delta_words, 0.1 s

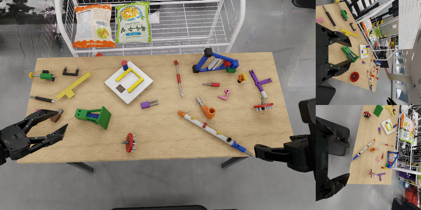R 319 651 160, -9 91 41, 97 0 22, 94. L -302 704 242, 64 44 62, 68 3 -73, 51. Camera 846, 0 92 38, 100 0 0

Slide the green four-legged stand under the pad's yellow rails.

R right 0 L down 9 away 14 tipaway 2 cw 8 tipleft 4 close 1
